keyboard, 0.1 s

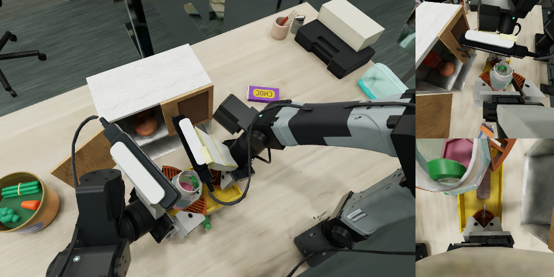R 21 641 213, -43 88 -20, -41 0 91, 3. L -46 531 153, 56 61 56, 67 8 -74, 63. Camera 659, 0 89 46, 100 0 0

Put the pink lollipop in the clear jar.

R> d5 r8 s2 x3 L> x15
